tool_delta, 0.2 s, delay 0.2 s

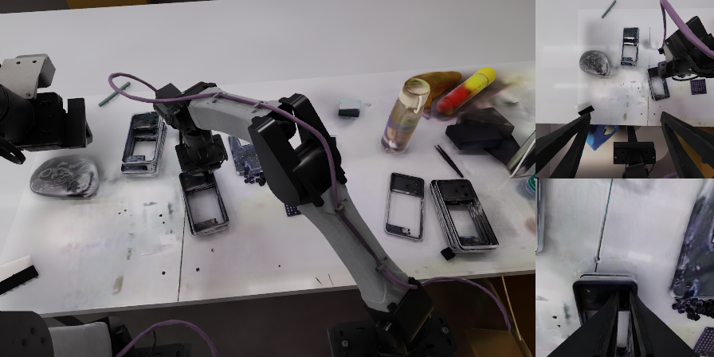R -150 665 519, -6 98 18, 94 -1 35, 13. L -314 381 356, -6 88 47, 99 0 12, 90. Camera 702, 0 80 60, 100 0 0

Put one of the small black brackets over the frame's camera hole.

R487504436501501500526 L500500500
